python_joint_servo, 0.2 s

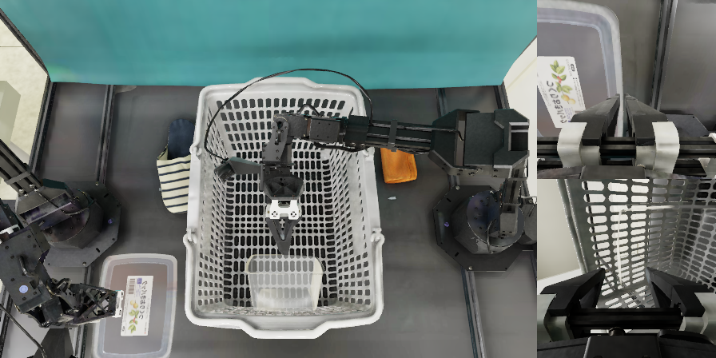R joints -12 25 -14 58 95 -15, -81 -6 226, -86 -1 -51, 51 -1 -86, 48. L joints -61 -22 47 1 63 28, -194 359 114, -2 -2 -100, -2 100 -2, 3. Camera -239 21 953, 35 0 -94, 1 -100 0
right.servo_j([-0.211, 0.436, -0.243, 1.010, 1.656, -0.261])
right.gripper.move(0.048)
left.servo_j([-1.063, -0.379, 0.817, 0.011, 1.098, 0.484])
left.gripper.move(0.003)

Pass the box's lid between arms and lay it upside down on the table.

right.servo_j([-0.203, 0.427, -0.231, 1.018, 1.660, -0.275])
right.gripper.move(0.049)
left.servo_j([-1.075, -0.289, 0.904, -0.002, 0.948, 0.488])
left.gripper.move(0.000)
